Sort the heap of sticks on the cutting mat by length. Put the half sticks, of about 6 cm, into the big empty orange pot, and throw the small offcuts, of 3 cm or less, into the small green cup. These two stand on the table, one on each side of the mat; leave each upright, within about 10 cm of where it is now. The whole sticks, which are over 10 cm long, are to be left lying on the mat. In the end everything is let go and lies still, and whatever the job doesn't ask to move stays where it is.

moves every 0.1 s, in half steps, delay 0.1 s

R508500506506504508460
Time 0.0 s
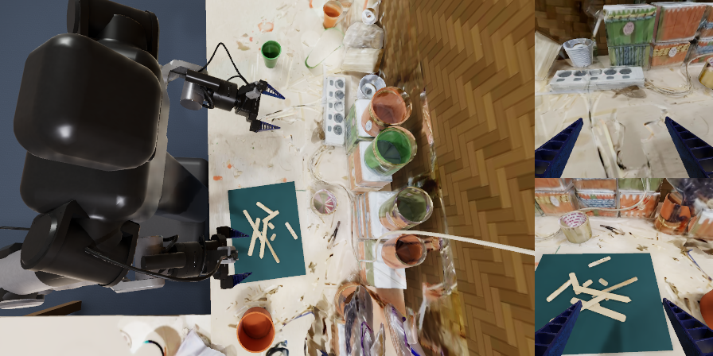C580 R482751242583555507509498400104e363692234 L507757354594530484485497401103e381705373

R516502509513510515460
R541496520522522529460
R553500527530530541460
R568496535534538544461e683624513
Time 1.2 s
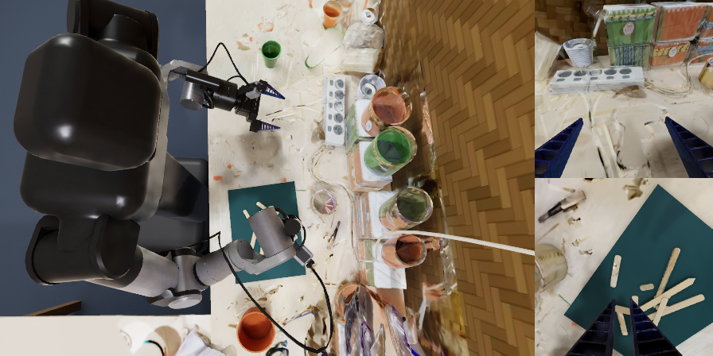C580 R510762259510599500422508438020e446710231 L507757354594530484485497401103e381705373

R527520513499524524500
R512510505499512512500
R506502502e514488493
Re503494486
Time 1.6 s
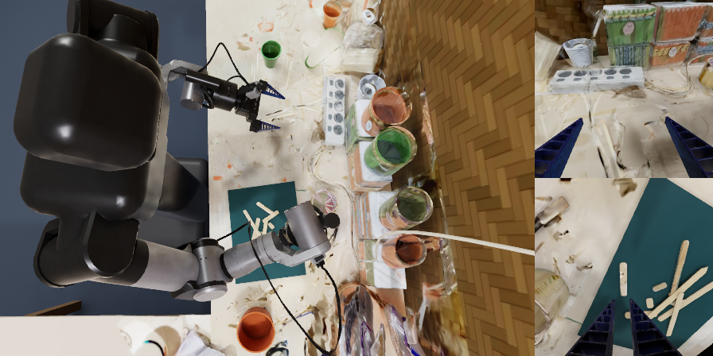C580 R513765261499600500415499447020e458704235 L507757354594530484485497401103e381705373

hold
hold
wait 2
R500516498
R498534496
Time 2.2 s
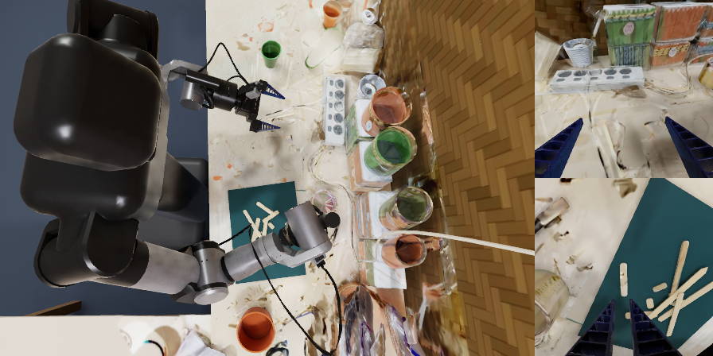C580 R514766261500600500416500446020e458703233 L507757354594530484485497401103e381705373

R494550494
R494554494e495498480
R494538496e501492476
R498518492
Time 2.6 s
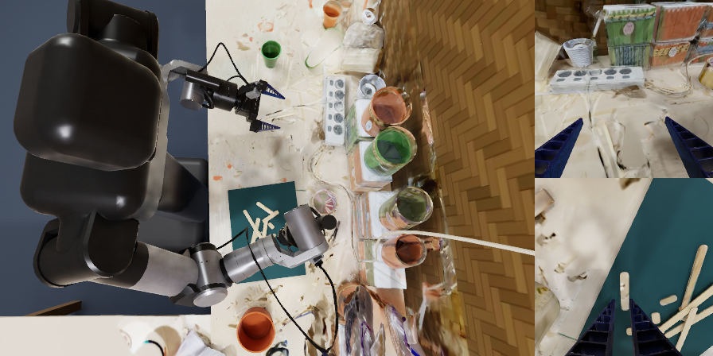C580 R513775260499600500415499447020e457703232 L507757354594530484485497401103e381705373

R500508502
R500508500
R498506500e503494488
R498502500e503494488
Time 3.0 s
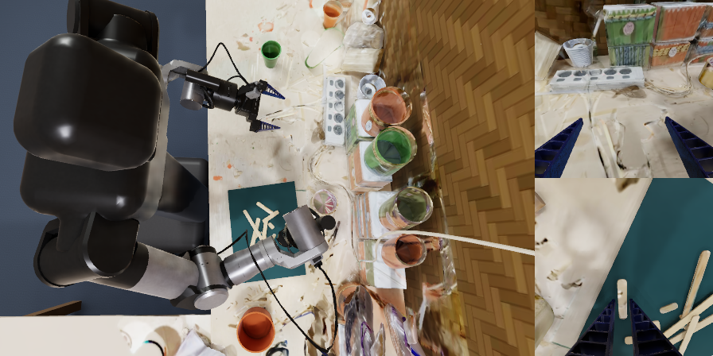C580 R513776260500600500415500447020e458703230 L507757354594530484485497401103e381705373

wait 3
R498504500
R498506500
R498504500
R498504500
R498504500
R498504500
R498504500
R498504500
R498504500
R498504500
R498504500
R498504500
R498504500
R498504500
R498504500
R498504500500500500480
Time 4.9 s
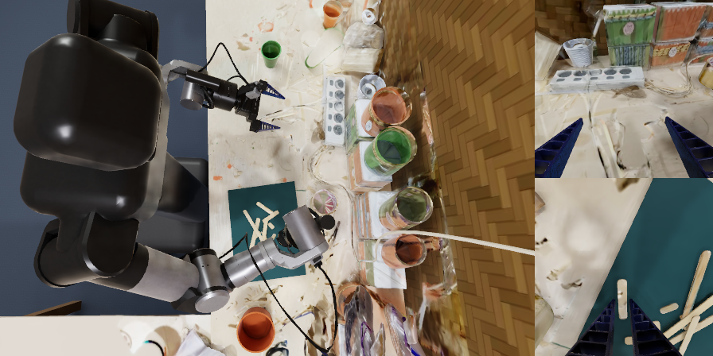C580 R513776260500600500416499447020e458702229 L507757354594530484485497401103e381705373

R498504500500500500480
R498504500500500500491
R498502500500500500491
R498496500500500500491e505490486
R498490500e507488482
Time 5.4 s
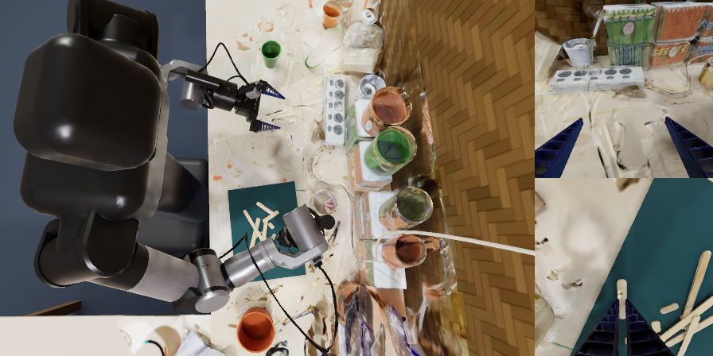C580 R513776260499600500415499447010e459702229 L507757354594530484485497401103e381705373

R502470498
R502454502
R504452502
R504456502
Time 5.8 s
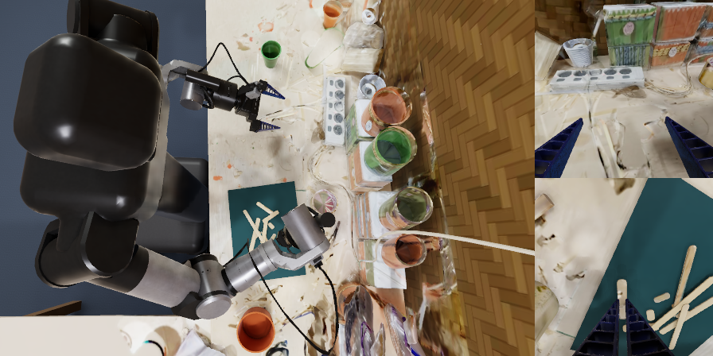C580 R513769260499600499416499446010e460699226 L507757354594530484485497401103e381705373

R504474500e511482481
R504490500e507486484
hold
hold
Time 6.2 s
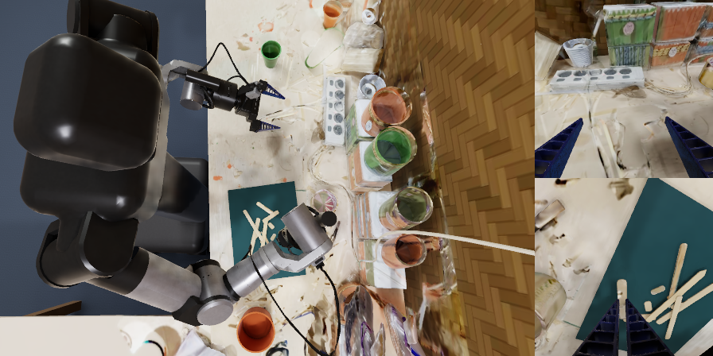C580 R513766259499600499416499446010e461697223 L507757354594530484485497401103e381705373

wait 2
R495484484
R488470467
R474450429
R463436404e469460401
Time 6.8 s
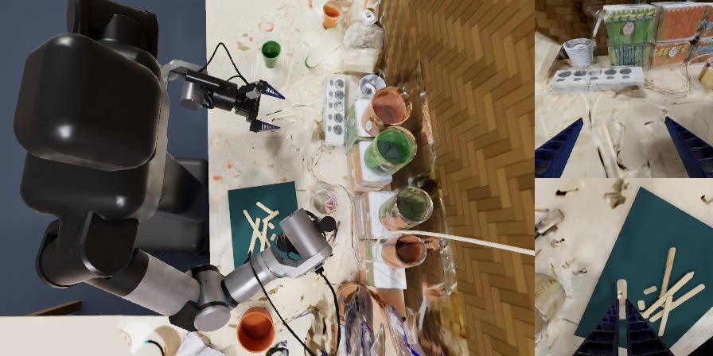C580 R510760253499600500416499446010e458695216 L507757354594530484485497401103e381705373

R460438384e456446388
R458446378
R454460376
R451466370
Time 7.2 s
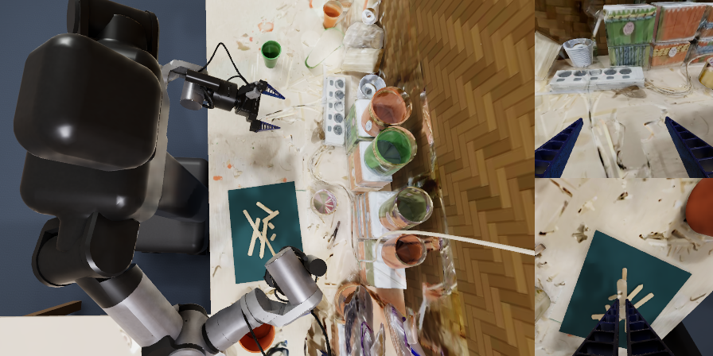C580 R502748228500600500416500446010e448685197 L507757354594530484485497401103e381705373

R449478368e422426418
R451484368e422416426
R449492364
R449494370
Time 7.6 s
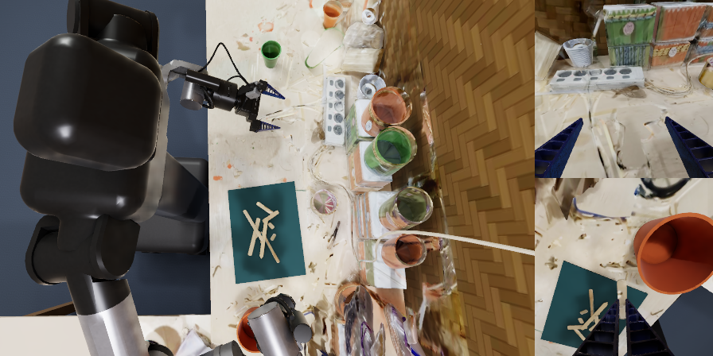C580 R492744202500600500416500445010e434673183 L507757354594530484485497401103e381705373

R461496400
R472498429
R484500469
R493500488e494486496
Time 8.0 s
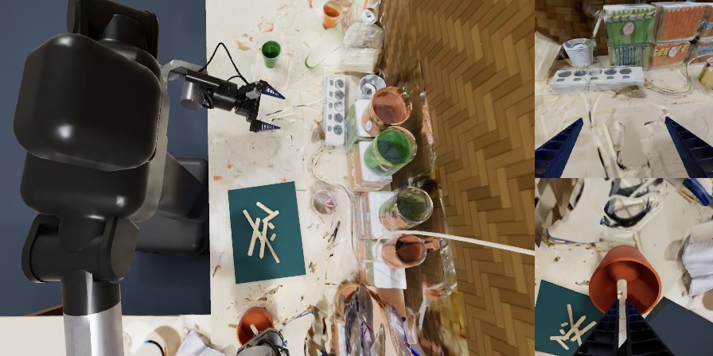C580 R486744187500600500416500446010e426667180 L507757354594530484485497401103e381705373

Re500490498
hold
hold
hold
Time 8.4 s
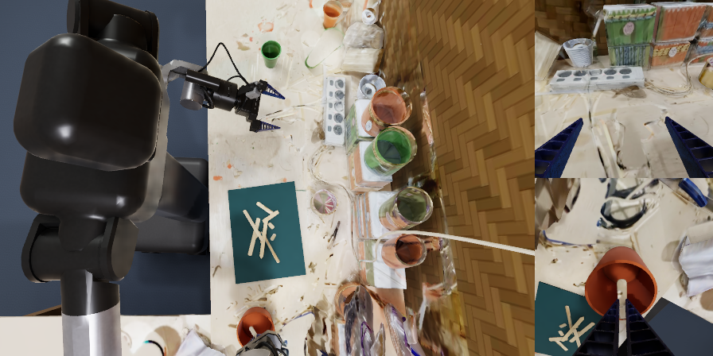C580 R486744187500600500416500446010e425666179 L507757354594530484485497401103e381705373

R498516506
R495530512
R493560514
R492582508
R492588506
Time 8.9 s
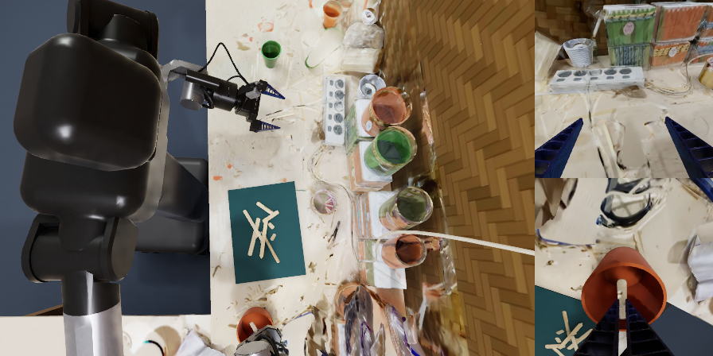C580 R486755189500600500416500446010e425671181 L507757354594530484485497401103e381705373

R496580502
R498558500
R498538498
R502516498500500500514
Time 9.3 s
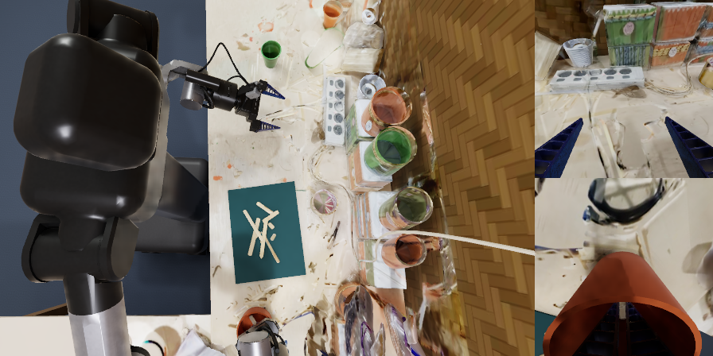C580 R485767189500600500416500446010e426677183 L507757354594530484485497401103e381705373

R500506500500500500510
R500500500500498500507
hold
hold
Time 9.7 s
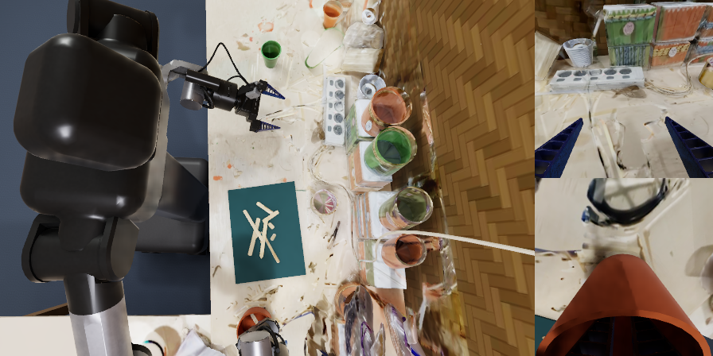C580 R485768189500600500416500446020e426678183 L507757354594530484485497401103e381705373

hold
R500478500
R500456500
R502414496
R498384498
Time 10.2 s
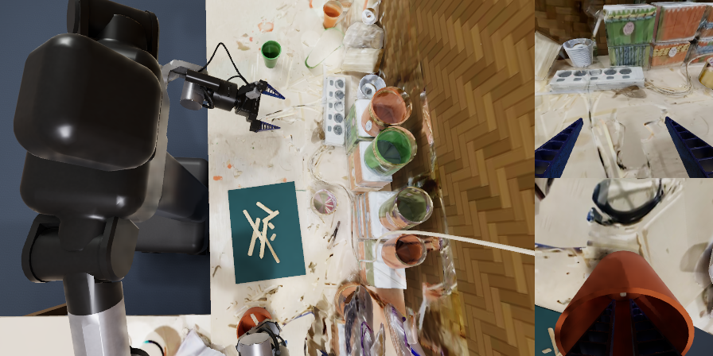C580 R485759190499600501416499446020e426674182 L507757354594530484485497401103e381705373

R500394534
R496422576
R490464613500498500500
R495488628
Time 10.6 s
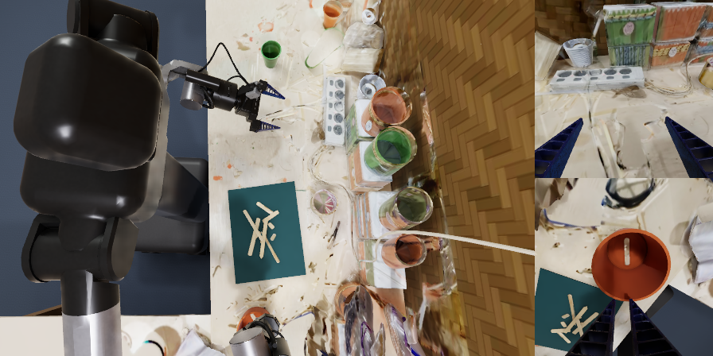C580 R484742202500600499415499448020e427668180 L507757354594530484485497401103e381705373

R489514639500498500500
R491522635e551538525
R491536635e558542533
R493544629
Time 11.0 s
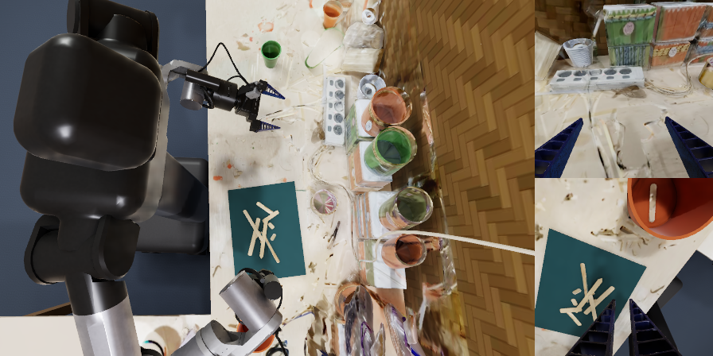C580 R483747230500600499414499448020e436677186 L507757354594530484485497401103e381705373

R489552629502498500500
R488554625
R488560621e554550569
R490562615e552542571
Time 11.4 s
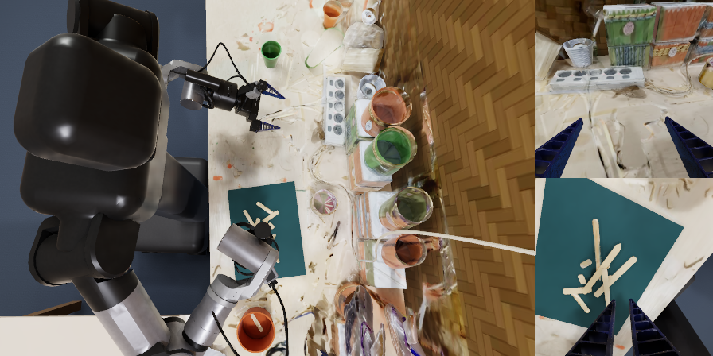C580 R481758256500600500414500448020e446689198 L507757354594530484485497401103e381705373

R492548583
R493534558
R499518526
R500506508e508494504
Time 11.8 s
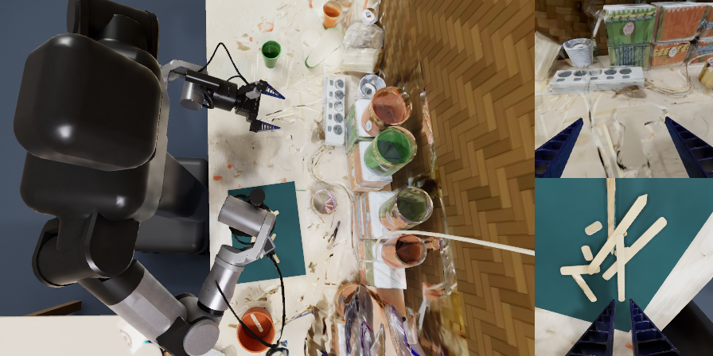C580 R479765269499600500415499447020e452694208 L507757354594530484485497401103e381705373

Re508490496
hold
hold
hold
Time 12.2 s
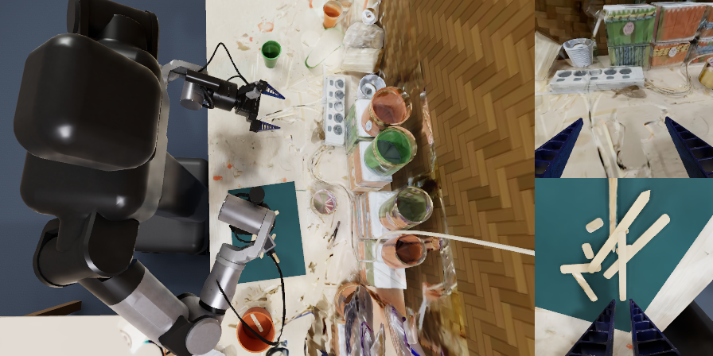C580 R480765269500600500415500447020e453694208 L507757354594530484485497401103e381705373

R500518498
R500534498
R496548498
R496554498
R496538498
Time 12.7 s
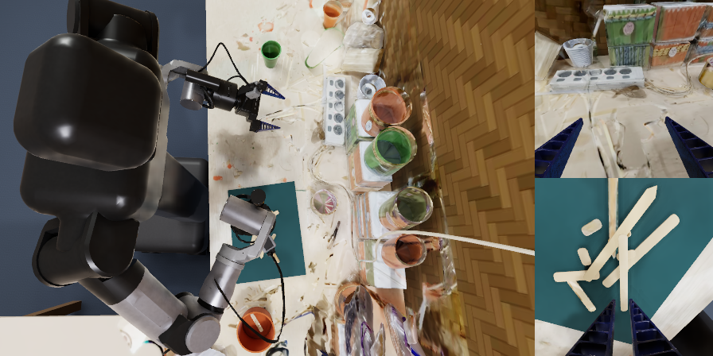C580 R480774269500600500415500447020e452696209 L507757354594530484485497401103e381705373

R496520498
R498508502
R498508500
R498506500500502500480
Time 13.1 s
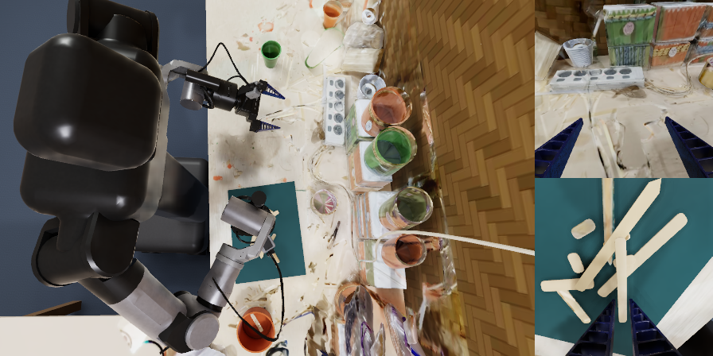C580 R480776268500600500415500448020e451697209 L507757354594530484485497401103e381705373

R498504500500502500480
R498498500500500500491
R498498500500500500491e506492496
R498492500500500500491
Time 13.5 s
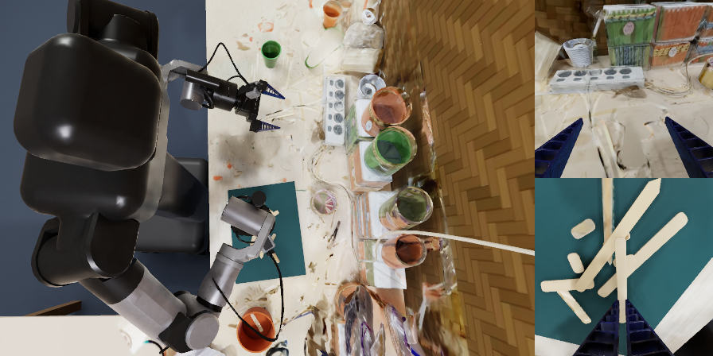C580 R479776268500600500414500448010e451697209 L507757354594530484485497401103e381705373

R500486500
R500478500
R502472500
R502472500
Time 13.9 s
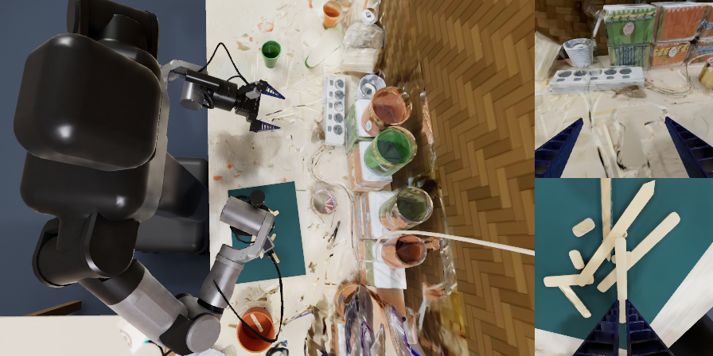C580 R479772268500600500414499448010e452695208 L507757354594530484485497401103e381705373

R502476502
R502486502
R502494500
hold
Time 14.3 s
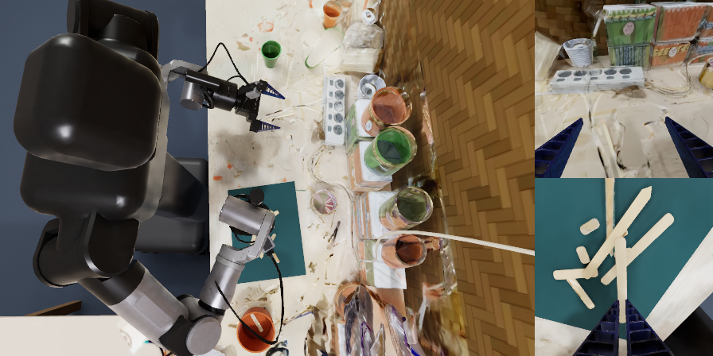C580 R479769268500600500415500448010e453694207 L507757354594530484485497401103e381705373

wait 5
R496500502500512500491
R494502502500522500491
R488506505500544500491
R482508505500562500491
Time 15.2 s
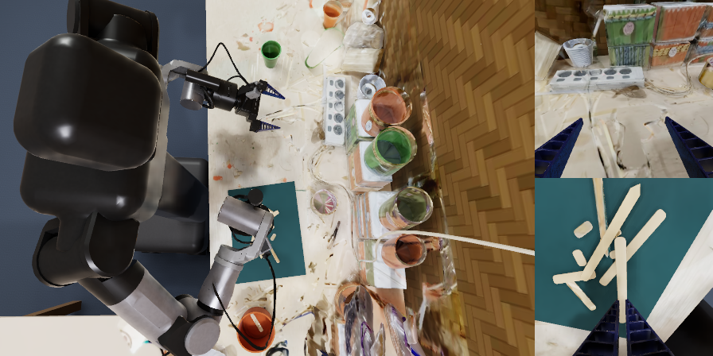C580 R479769268500600499406500465010e450696208 L507757354594530484485497401103e381705373

R478520507502566502491
R480532505502564500491
R488530503500538500491e480512501
R492522504500512502491e500500500
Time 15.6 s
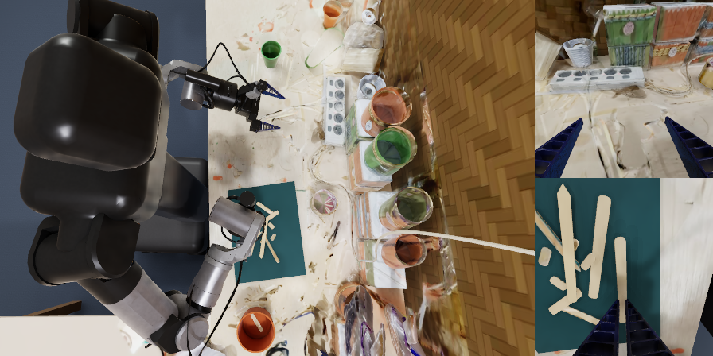C580 R475774269500600500400500506010e445700208 L507757354594530484485497401103e381705373

R500512500500502500514
R500504500500500500511
R500502498500500500508
hold
